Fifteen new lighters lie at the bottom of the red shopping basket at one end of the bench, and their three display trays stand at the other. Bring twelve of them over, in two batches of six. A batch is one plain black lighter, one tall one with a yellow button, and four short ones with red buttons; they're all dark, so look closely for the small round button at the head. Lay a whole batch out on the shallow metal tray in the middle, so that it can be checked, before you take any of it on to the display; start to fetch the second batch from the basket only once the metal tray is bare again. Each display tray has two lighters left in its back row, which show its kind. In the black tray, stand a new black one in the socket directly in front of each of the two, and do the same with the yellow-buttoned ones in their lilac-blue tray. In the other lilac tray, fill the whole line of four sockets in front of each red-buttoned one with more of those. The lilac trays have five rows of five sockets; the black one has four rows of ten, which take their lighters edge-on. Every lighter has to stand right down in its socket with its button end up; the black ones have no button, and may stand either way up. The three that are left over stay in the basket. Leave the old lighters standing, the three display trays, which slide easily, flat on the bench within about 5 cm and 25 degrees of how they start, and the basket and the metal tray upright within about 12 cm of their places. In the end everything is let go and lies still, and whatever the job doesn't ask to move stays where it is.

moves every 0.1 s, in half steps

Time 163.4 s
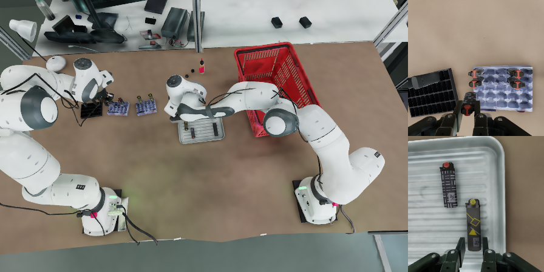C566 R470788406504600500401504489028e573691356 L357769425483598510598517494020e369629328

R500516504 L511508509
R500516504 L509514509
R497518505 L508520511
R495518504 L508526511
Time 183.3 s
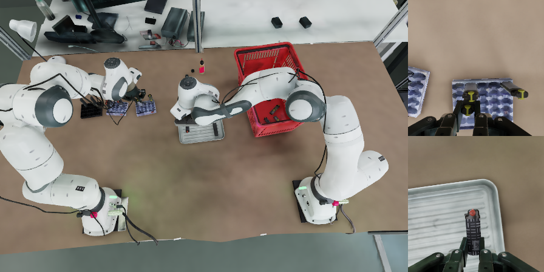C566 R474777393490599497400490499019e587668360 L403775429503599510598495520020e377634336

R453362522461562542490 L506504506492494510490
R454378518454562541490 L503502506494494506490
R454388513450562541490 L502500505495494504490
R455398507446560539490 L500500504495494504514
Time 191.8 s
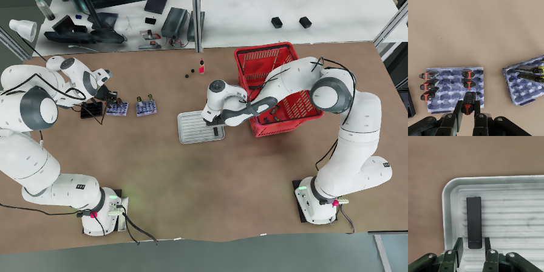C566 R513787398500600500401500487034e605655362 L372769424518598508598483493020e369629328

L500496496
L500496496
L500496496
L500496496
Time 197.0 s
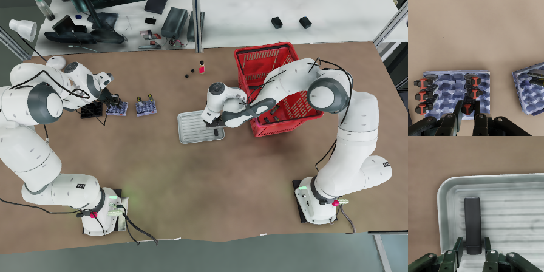C566 R513791397500600500401500487034e604657363 L370777426518598508598483494020e369633335

R500498500500500500466 L499498497501500503490
R500498500500500500466 L499502497499500506490
R500498500500500500468 L500502496498500512490
R500500500500500500479 L503504495497500517490
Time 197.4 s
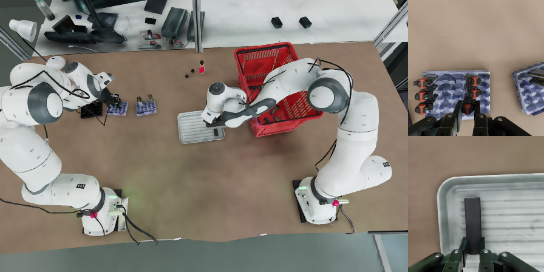C566 R513791397500600500401500487020e604656363 L370777426517598508598484494020e370633335

R478454502497506505479 L506506494497500521490
R455406503494514510479 L506508494498500524490
R420376504485534524490 L506510494498500524490
R398360503475550532490 L504512493499500522490
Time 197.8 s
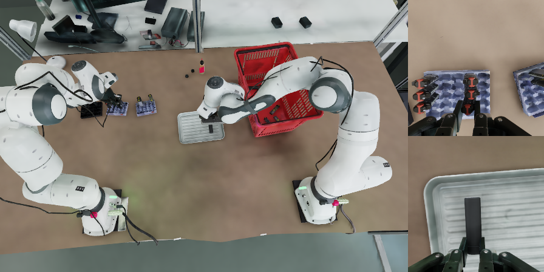C566 R504781399492600497400492495020e605656363 L372777426509599506599492494020e372633335

R388362504468560537490 L500512491498500520490
R383370504463564539490 L498514492499500518490
R380378502455566539490 L494514494499500513490
R373386503450566541490 L494514494500500512490
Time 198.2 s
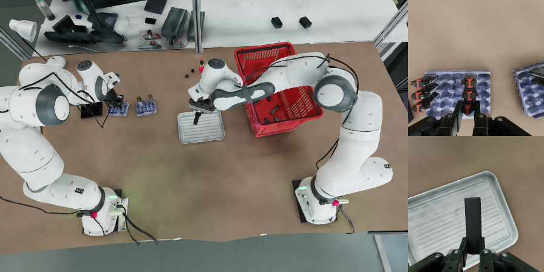C566 R487761400472595487407476527020e606655363 L373778425504600505600496493020e374633335

R373396503445564541490 L491512495501498510514
R374406505440564542490 L491512495501498510512
R384416507437562540490 L493510496501500507512
R395422508434558541490 L493508496501500507500
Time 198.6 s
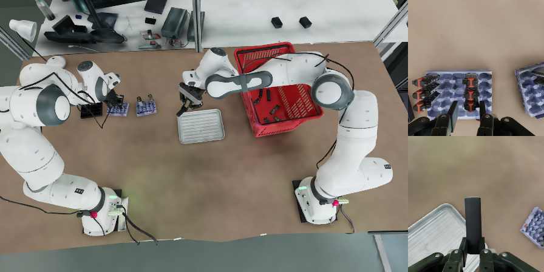C566 R470748400451584476424473560020e606660367 L373778425503600506600497494032e375633335

R410430510430556539490 L495492497501500507500
R422436509427554537490 L497476498
R438444509423550535490 L500440500
R448450508420546533490 L500408500
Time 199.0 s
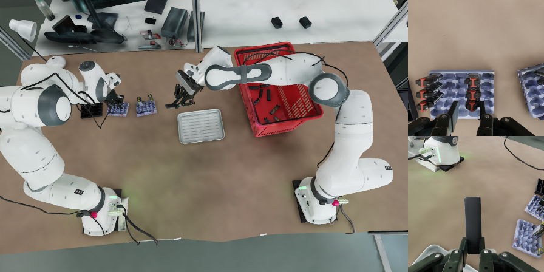C566 R461742401434568467443484580020e607668372 L372778425500600506600501494031e375633334

R464460507440534526490 L532372483499496493521
R476468510463522518490 L565350465498490487521
R484472507480516512490 L600348443500484479520
R486470504486512508490 L624356429500480475507
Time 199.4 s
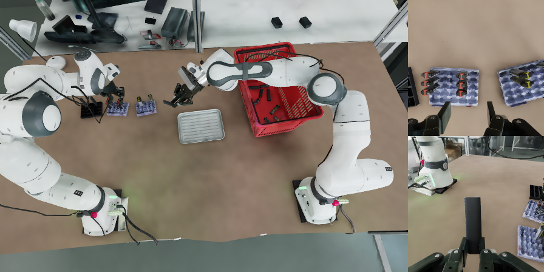C566 R458740402425554461453498588020e610676376 L380759425504600507600496499052e374627322

R488468500489510508490 L636370415500478470500
R491472500490508506490 L641380411501476466500
R496480500493506505490 L640384413500474463500
R500492500496504503490 L639384415500474463500
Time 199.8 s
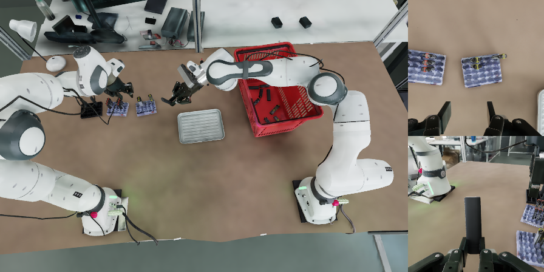C566 R456737402423551462456500590020e610675376 L401743416516598510598483512052e372622306

L638382416500474463500
R505502496 L638380416499476465500
R503504495 L638380416499476465500
R503502495 L638380416499476465500
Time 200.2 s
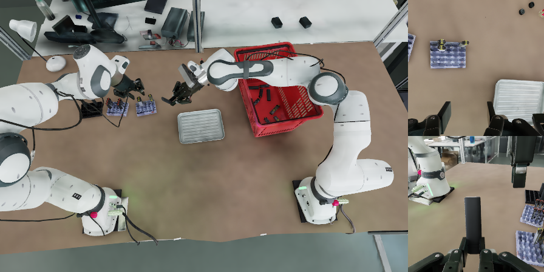C566 R456737402422550462457501590020e610675376 L421728407529595514592468524052e369620293

L632384418500476463500
L627386419502476464500
L610418433500478470500
L595446448502482476500
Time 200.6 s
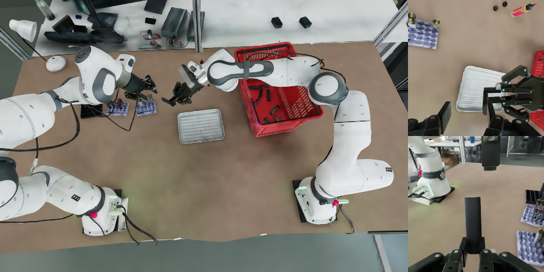C566 R456737401422550462457501590020e611675376 L440715399540590519583456534052e367620283

L570486468501488482500
L551514482501494487500
L535530494500496491500
L532538504499498493500
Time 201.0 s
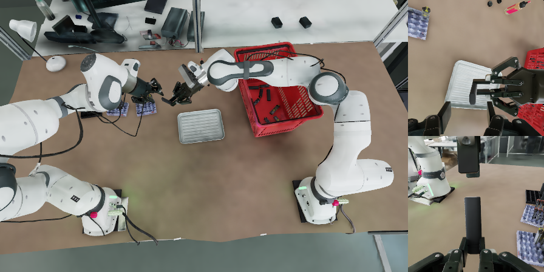C566 R456737401422550462457501590020e611675376 L447716396543588521579452537052e367620282

L536544509
L539546512
L537542511
L533534511500504496500
